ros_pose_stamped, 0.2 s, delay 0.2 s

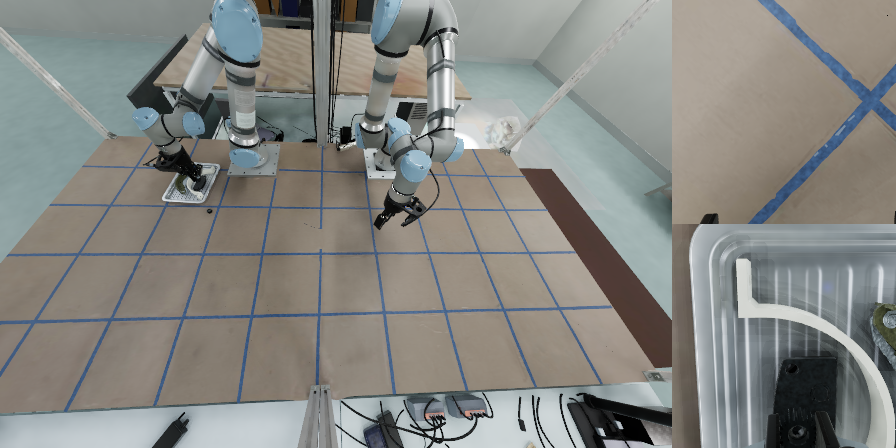R 187 -601 54, 0 0 -100, -6 -100 0, 21. L 467 258 133, 0 0 -100, 68 -73 0, 88. Camera 866 9 805, -50 7 -86, 3 100 6
right_pose: {position: {x: 0.1874, y: -0.6005, z: 0.0543}, orientation: {x: -1.000, y: 0.030, z: 0.002, w: 0.000}}
right_gripper: {position: 0.0212}
left_pose: {position: {x: 0.4673, y: 0.2579, z: 0.1327}, orientation: {x: -0.931, y: -0.365, z: -0.003, w: 0.001}}
left_gripper: {position: 0.0877}

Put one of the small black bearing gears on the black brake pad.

right_pose: {position: {x: 0.1873, y: -0.6005, z: 0.0363}, orientation: {x: -1.000, y: 0.030, z: 0.002, w: 0.000}}
right_gripper: {position: 0.0003}
left_pose: {position: {x: 0.4673, y: 0.2579, z: 0.1326}, orientation: {x: -0.931, y: -0.366, z: -0.002, w: 0.001}}
left_gripper: {position: 0.0883}
